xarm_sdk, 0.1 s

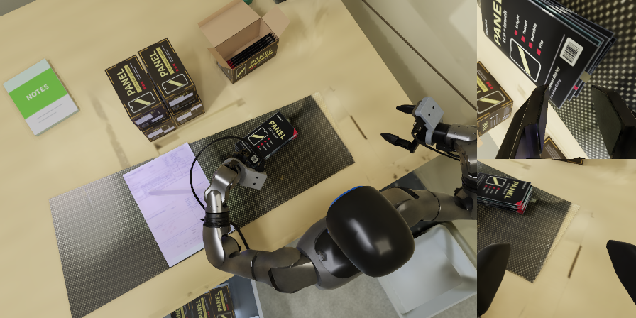R 160 -273 212, 74 34 -58, 39 -92 -4, 82. L 305 67 59, 29 -54 -79, -40 68 -61, 36. Camera 116 200 1013, 20 -12 -97, -52 -85 0
right.set_servo_cartesian([159.8, -272.6, 212.0, -175.9, -54.6, 19.3])
right.set_gripper_position(850)
left.set_servo_cartesian([304.8, 67.3, 59.1, -142.2, -1.0, -150.2])
left.set_gripper_position(376)

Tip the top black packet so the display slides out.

left.set_servo_cartesian([308.3, 65.0, 41.4, -142.9, -0.9, -150.7])
